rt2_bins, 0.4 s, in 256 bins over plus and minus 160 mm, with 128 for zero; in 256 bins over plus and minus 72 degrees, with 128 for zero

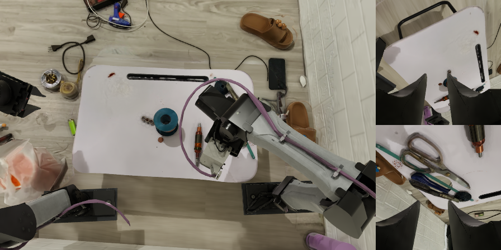R 205 -152 126, -2 -2 -100, 51 86 -3, 42. L 269 358 226, 28 5 -96, 87 -44 24, 30. Camera 54 -8 874, 21 -2 -98, -4 -100 2

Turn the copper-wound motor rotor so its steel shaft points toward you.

0 128 128 128 128 129 128 131 128 128 128 128 128 128 164
